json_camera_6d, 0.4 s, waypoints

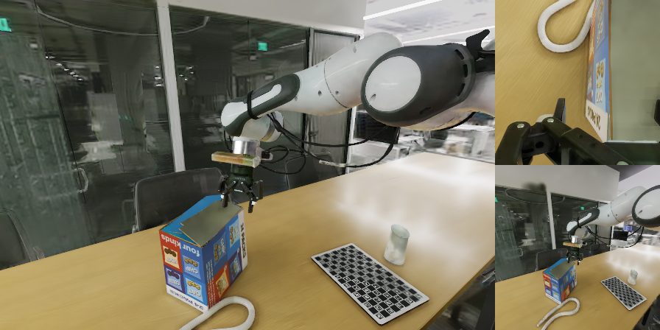R -33 144 764, -14 99 -1, -90 -12 42, 88. Camera 608, -3 -95 -30
{"arm": {"position": [-0.033, 0.144, 0.764], "rotation": [-0.417, -0.068, -0.906, -0.899, -0.119, 0.422], "gripper": 0.088}}

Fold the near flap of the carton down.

{"arm": {"position": [-0.044, 0.143, 0.775], "rotation": [-0.414, -0.040, -0.909, -0.897, -0.151, 0.416], "gripper": 0.088}}
